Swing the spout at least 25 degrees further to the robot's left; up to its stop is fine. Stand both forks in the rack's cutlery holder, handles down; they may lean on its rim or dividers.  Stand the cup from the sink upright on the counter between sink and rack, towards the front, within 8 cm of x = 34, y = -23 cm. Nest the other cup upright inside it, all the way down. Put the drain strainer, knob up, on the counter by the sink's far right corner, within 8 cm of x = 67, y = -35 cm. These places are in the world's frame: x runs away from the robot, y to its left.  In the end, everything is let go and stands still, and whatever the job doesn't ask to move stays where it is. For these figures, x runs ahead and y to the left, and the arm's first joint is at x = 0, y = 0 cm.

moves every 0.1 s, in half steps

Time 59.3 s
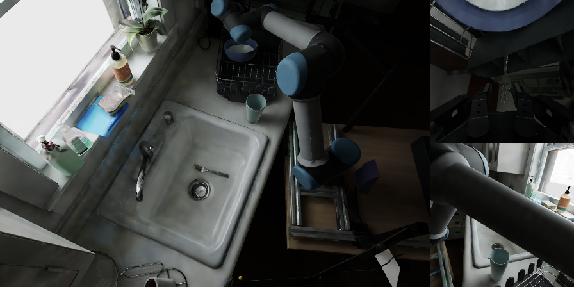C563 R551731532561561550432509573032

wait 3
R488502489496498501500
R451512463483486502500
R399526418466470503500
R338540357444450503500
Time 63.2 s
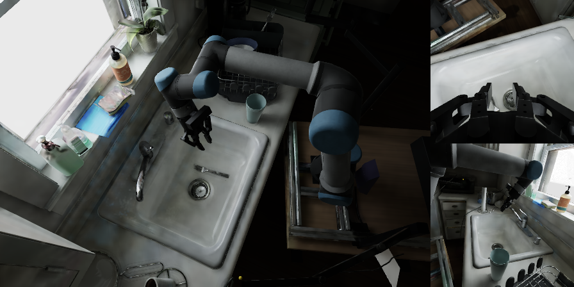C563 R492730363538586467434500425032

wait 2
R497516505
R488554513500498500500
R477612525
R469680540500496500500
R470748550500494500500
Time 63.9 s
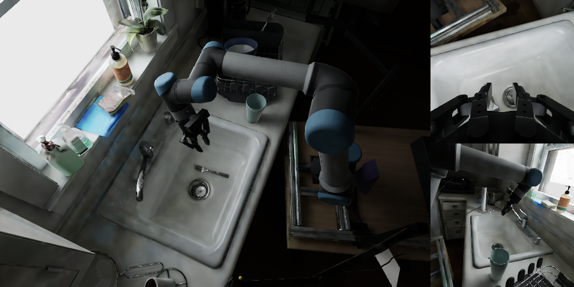C563 R490740365538587468435500424032

R479712543
R491748545499494498500
R510776545499492498500
R513726533499494498500
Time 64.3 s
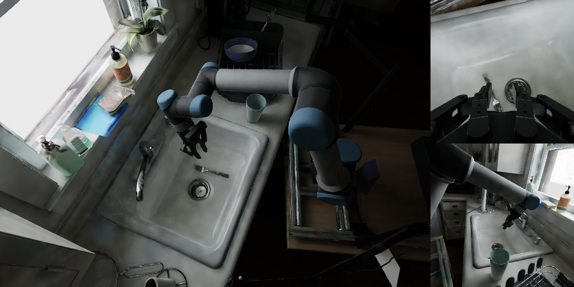C563 R487769371538587469437500422032

R532754533500494497500
R552764526500494497500
R547712520
R563716514500494497500
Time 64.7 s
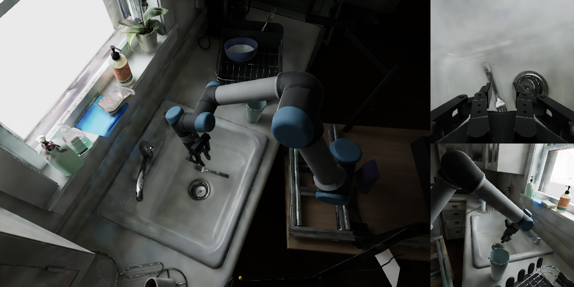C563 R491798374539587470439500420032

R572702509499494498500
R576686505
R566652503
R551604501
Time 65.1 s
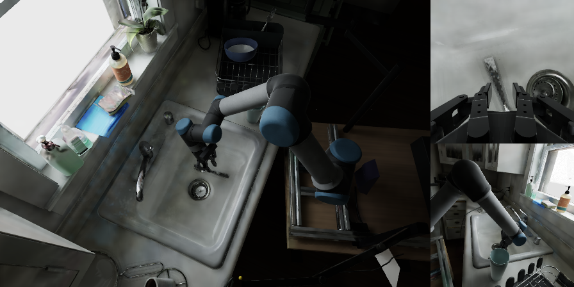C563 R498819375540587471441500419032

R534564499
R521536500
R514522501
R511514501
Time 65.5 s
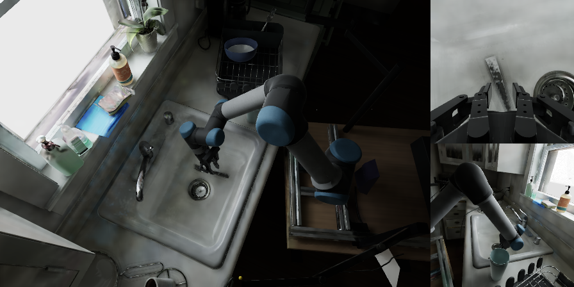C563 R501824375540587471441500419032

R508510501
R506506500
hold
hold
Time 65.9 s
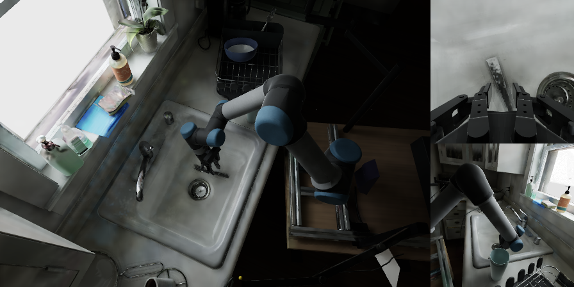C563 R502825375540587470441500419032

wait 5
R497498500
R497498500
hold
hold
R491498502500486500500
R477498504501460502500
R461496507500432500500
R458498507500426500500
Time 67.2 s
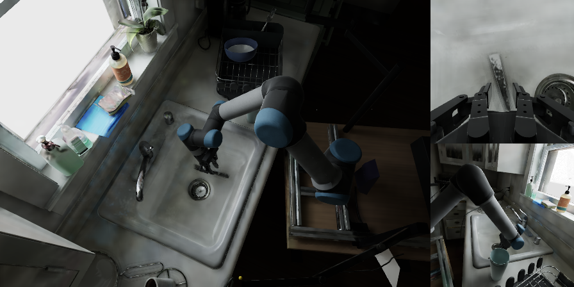C563 R500825376544587476453500412032

R467498505500440497500
R479500500500460497500
R489502499500478497500
R496504498499488498500
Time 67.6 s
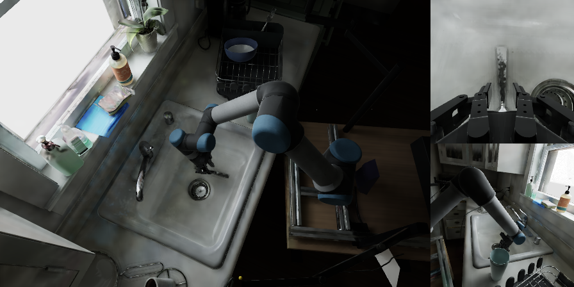C563 R496824376548587486471500404032

R500504497
R502506499
R503506497
R503504500
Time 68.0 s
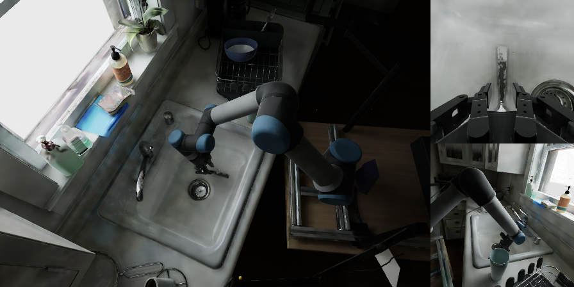C563 R496824376548586486473500404032

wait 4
R500502500
R500504500
R500506500
R500508500
R500508500
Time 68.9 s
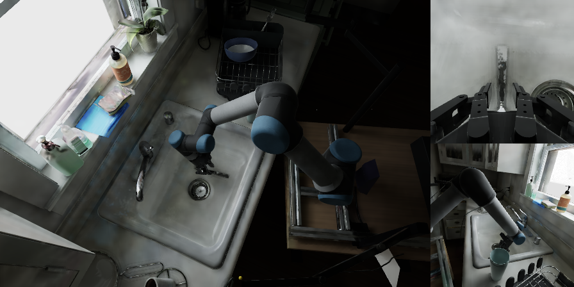C563 R496825376548586486473500404032

R500508500
R500508500
R500508500
R500508500
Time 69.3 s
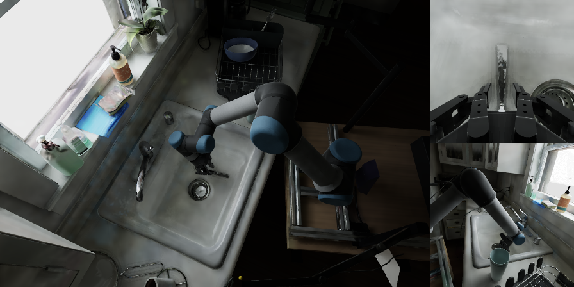C563 R496826376548586486473500404032

R500508500
R500508500
R500508500
R500510500
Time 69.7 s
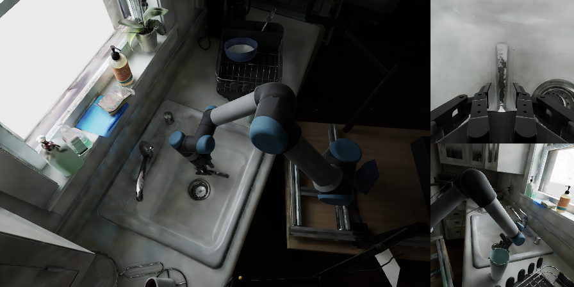C563 R496827376548586486473500404032

R500510500
R500508500
R500508500
R500508500
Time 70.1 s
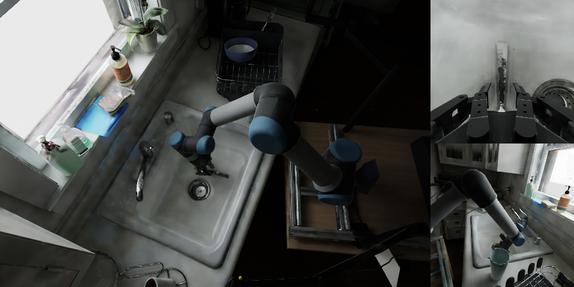C563 R496828376548586486473500404032

R500508500
R500508500
R500508500
R500508500
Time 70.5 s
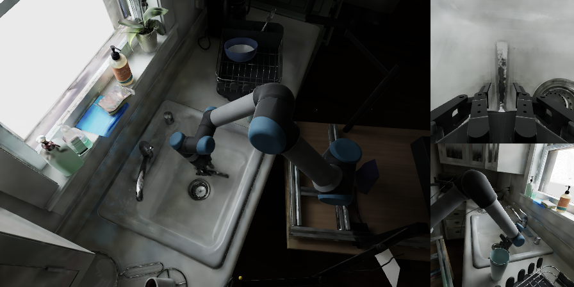C563 R496829376548586486473500404032

R500508500
R500508500
R500508500
R500508500
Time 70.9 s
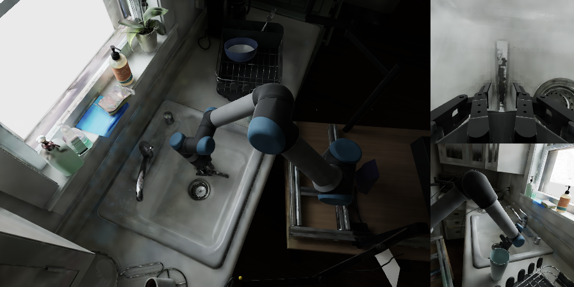C563 R496830376548586486473500404032

R500508500
R500508500
R500508500
R500508500
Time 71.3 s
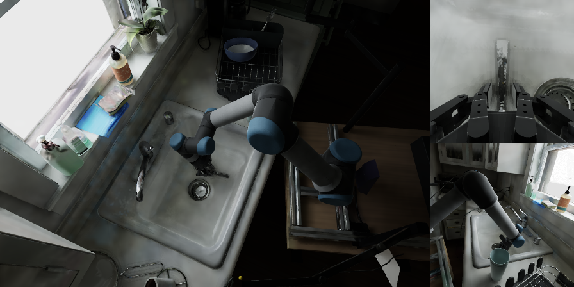C563 R496831376548586486473500404032

R500500500
hold
R500498500
R500496500
R500494500
R501492502
R501492502
R501492502500500500468
R500494500500500500468
R498494501500500500468
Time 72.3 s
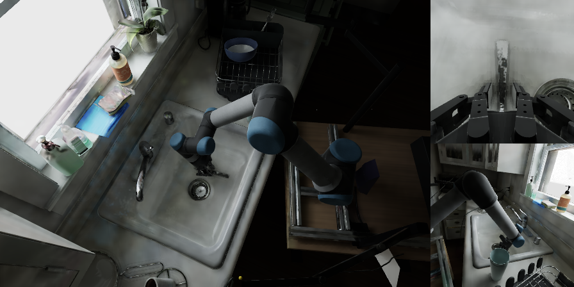C563 R496830376549586486473500404028

R498494501
R498496501500500500476
R498496501500500500484
R497498500501500502484
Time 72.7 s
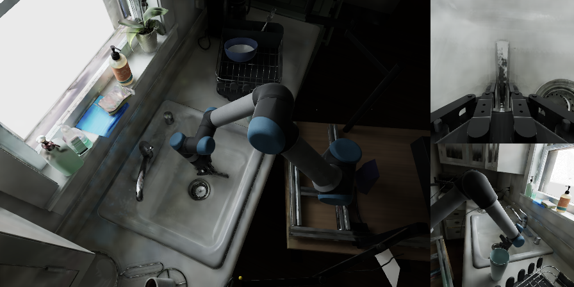C563 R497830376549586486473500404016

R497500500501500502484
hold
hold
hold
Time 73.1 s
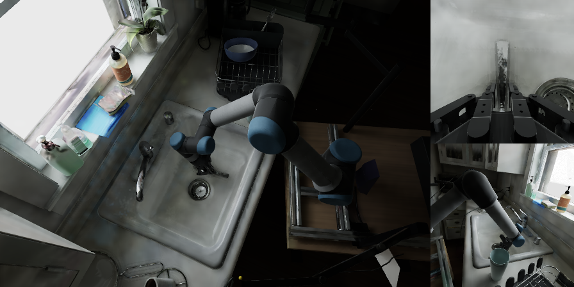C563 R496830376548587487473500404016

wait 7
R501494502
R501490502
R501450502
R500410503
R500370503
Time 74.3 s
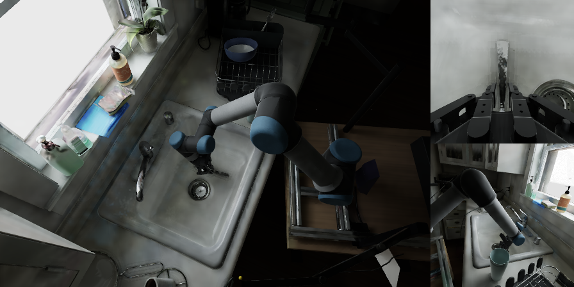C563 R496825376548586487473500404016

R500340503
R502326517504502502490
R505320533510506502490
R504360531510506502490
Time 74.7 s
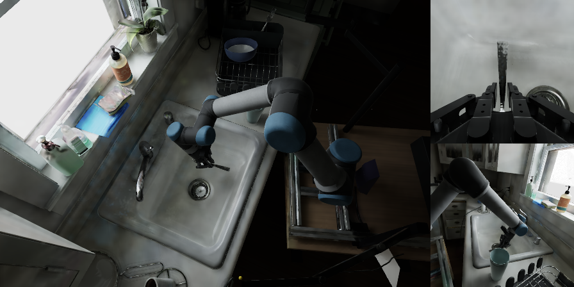C563 R497806377548587488473501404016

R509368556520512504490
R513374576527518506490
R519368598536524508490
R522362613542528508490
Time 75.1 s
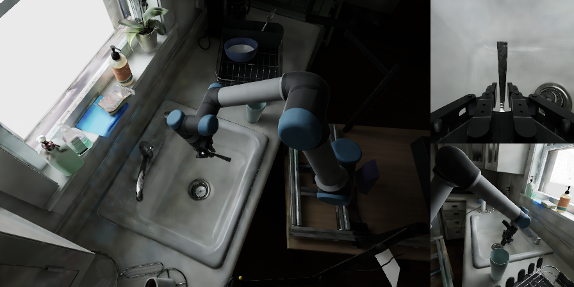C563 R498790385546589493467510406016

R521394591533522508490
R523392597535524507490
R524390601536526508490
R527378610542528508490
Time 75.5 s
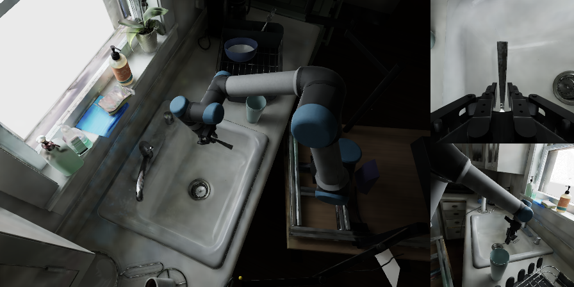C563 R501777397543590503457523413016

R527368619545530509490
R522396595535524507490
R522392598536526508490
R522388601538528510490
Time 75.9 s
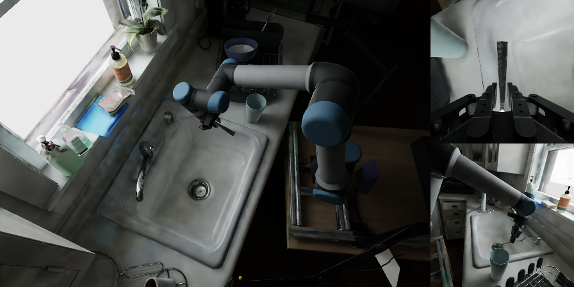C563 R504764409541590513447535423016

R525376611542530511490
R526364621545534511490
R522392595535526509490
R522388598538528510490
